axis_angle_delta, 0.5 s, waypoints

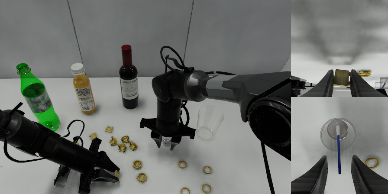R 340 -85 44, -2 -1 -100, -28 -96 2, 29. L 255 60 25, -3 -73 -69, 100 -3 0, 21. Camera -8 -31 561, 72 1 -69, 1 -100 0

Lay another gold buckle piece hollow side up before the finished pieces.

right rotation: 0.59 0.81 0.03 0.4; gripper: 3.0
left position: -0.4 0.2 -1.6; rotation: 0.56 0.82 -0.14 0.9; gripper: 1.7
